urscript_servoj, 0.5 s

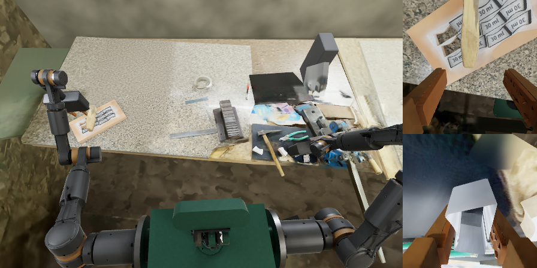R joints 51 70 85 119 133 -7 20, 377 -457 30, 27 4 -96, -14 99 1, 21. L joints -155 -77 98 -76 -19 132 -9, 567 554 152, 12 0 -99, 5 -100 1, 44. Camera -31 24 996, 48 -2 -88, -5 -100 0
servoj([0.8817, 1.2130, 1.4752, 2.0820, 2.3170, -0.1159, 0.3416]) # right
rq_move(180) # right
servoj([-2.7060, -1.3396, 1.7096, -1.3279, -0.3268, 2.3081, -0.1490]) # left
rq_move(101) # left

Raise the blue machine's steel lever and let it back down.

servoj([0.8636, 1.2278, 1.4678, 2.0836, 2.3167, -0.0977, 0.3468]) # right
rq_move(132) # right
rq_move(100) # left
